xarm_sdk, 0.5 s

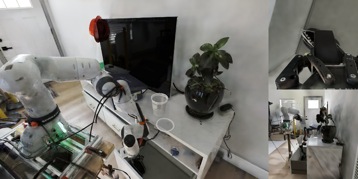R 281 -287 192, 27 8 -96, 2 -100 -8, 57. Camera -203 -629 1168, 73 45 -52, 48 -88 -9
arm.set_servo_cartesian([281.3, -286.7, 191.7, -175.1, -15.6, -0.2])
arm.set_gripper_position(553)

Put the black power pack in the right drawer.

arm.set_servo_cartesian([282.2, -288.6, 192.2, -175.1, -15.8, -0.3])
arm.set_gripper_position(159)
